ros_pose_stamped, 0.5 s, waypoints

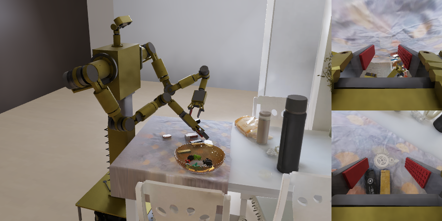R 562 16 46, 66 21 -72, 53 -81 25, 77. L 412 310 64, -3 -77 -64, 100 -5 1, 52. Camera 939 -1744 871, -32 88 -34, 94 34 0
right_pose: {position: {x: 0.5619, y: 0.0162, z: 0.0462}, orientation: {x: 0.876, y: 0.308, z: 0.371, w: 0.013}}
right_gripper: {position: 0.0767}
left_pose: {position: {x: 0.4121, y: 0.3097, z: 0.0639}, orientation: {x: 0.658, y: 0.621, z: -0.307, w: 0.297}}
left_gripper: {position: 0.0516}

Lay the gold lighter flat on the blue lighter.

right_pose: {position: {x: 0.5725, y: 0.0182, z: 0.0233}, orientation: {x: 0.880, y: 0.297, z: 0.372, w: 0.018}}
right_gripper: {position: 0.0772}
left_pose: {position: {x: 0.4123, y: 0.3097, z: 0.0641}, orientation: {x: 0.657, y: 0.621, z: -0.307, w: 0.297}}
left_gripper: {position: 0.0513}
